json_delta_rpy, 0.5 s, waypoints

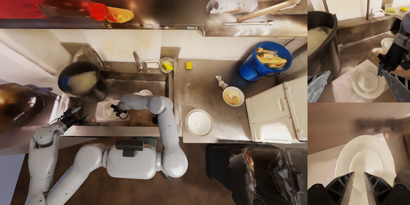R 304 251 113, -15 57 -81, 24 81 53, 14. L 254 393 332, 74 -33 -58, -41 -91 0, 83. Camera 89 -96 1140, 30 2 -95, 6 -100 0

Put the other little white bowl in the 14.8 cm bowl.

{"right": {"position": {"x": 2.2, "y": 8.4, "z": -42.0}, "rotation": {"roll": 0.1, "pitch": 0.3, "yaw": 0.0}}}
